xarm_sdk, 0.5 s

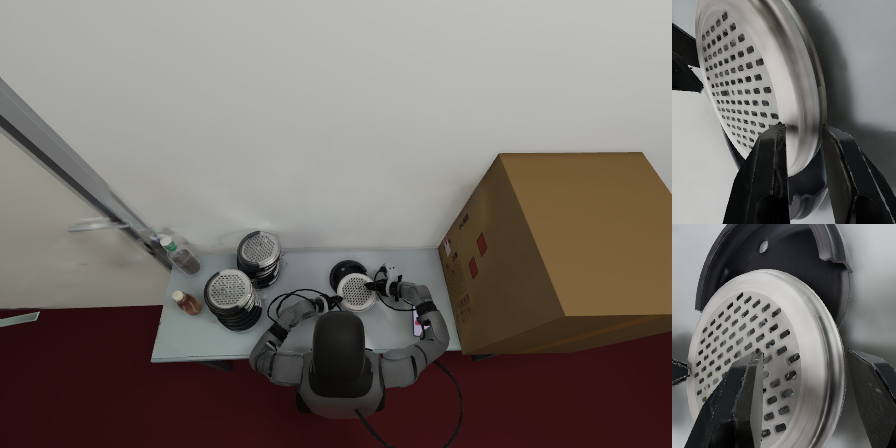R 319 -116 45, 36 67 -65, 35 -74 -57, 44. L 256 5 37, 37 -68 -64, -31 56 -77, 19. Camera -81 24 1197, 50 0 -87, 1 -100 1
right.set_servo_cartesian([318.9, -115.7, 44.5, -138.4, -30.3, 1.1])
right.set_gripper_position(470)
left.set_servo_cartesian([256.1, 4.8, 37.0, -129.8, 0.0, -151.4])
left.set_gripper_position(198)

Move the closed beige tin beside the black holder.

right.set_servo_cartesian([323.7, -113.6, 45.8, -136.3, -29.3, 0.9])
right.set_gripper_position(448)
left.set_servo_cartesian([264.4, -2.9, 37.5, -129.2, -0.2, -152.2])
left.set_gripper_position(130)
